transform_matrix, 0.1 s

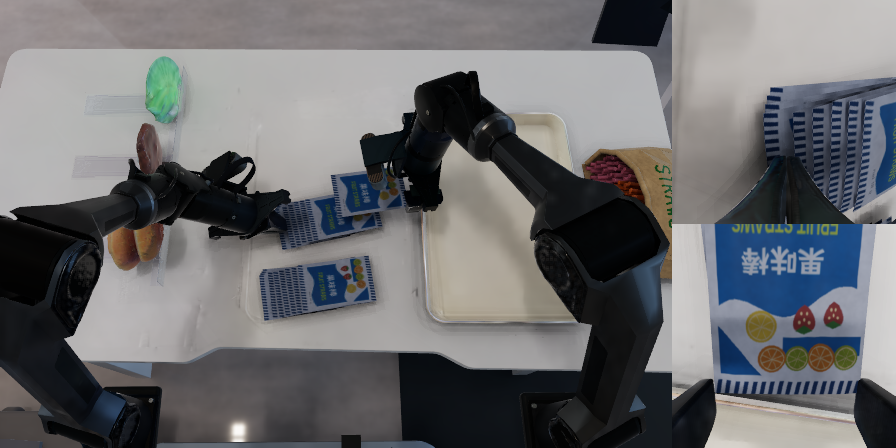R 353 -97 63, -4 11 -99, 99 17 -2, 72. L 301 106 19, 12 -56 -82, 18 -80 57, 0. Camera -25 -1 857, 36 2 -93, 1 -100 -1
right matrix: -0.166 0.985 -0.040 0.353 0.979 0.170 0.110 -0.097 0.115 -0.021 -0.993 0.063; gripper: 0.072
left matrix: 0.977 0.175 0.123 0.301 0.214 -0.800 -0.561 0.106 0.000 0.574 -0.819 0.019; gripper: 0.000

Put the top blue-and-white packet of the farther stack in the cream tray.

right matrix: -0.141 0.989 -0.037 0.365 0.986 0.144 0.087 -0.141 0.092 -0.024 -0.996 0.067; gripper: 0.066
left matrix: 0.979 0.173 0.109 0.299 0.204 -0.812 -0.547 0.107 -0.006 0.557 -0.830 0.017
